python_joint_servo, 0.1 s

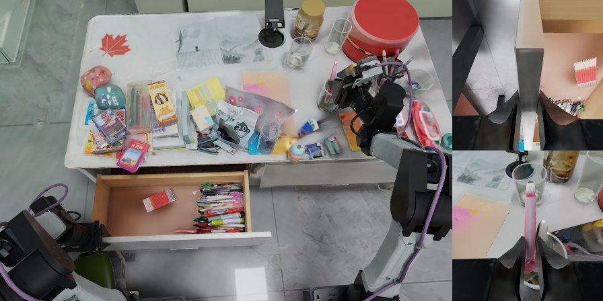R joints -12 122 69 44 -30 -3, 573 -289 586, 93 33 -15, 33 -94 -4, 13. L joints 40 111 43 -21 0 -48, 200 395 395, 1 0 -100, 100 -3 1, 17. Camera 56 51 1362, 39 -2 -92, -6 -100 0
right.servo_j([-0.201, 2.136, 1.204, 0.760, -0.529, -0.046])
right.gripper.move(0.013)
left.servo_j([0.705, 1.931, 0.744, -0.372, 0.008, -0.834])
left.gripper.move(0.017)

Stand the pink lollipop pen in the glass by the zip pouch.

right.servo_j([-0.220, 2.141, 1.182, 0.871, -0.540, -0.040])
right.gripper.move(0.000)
left.servo_j([0.715, 1.932, 0.743, -0.389, 0.003, -0.825])
left.gripper.move(0.000)
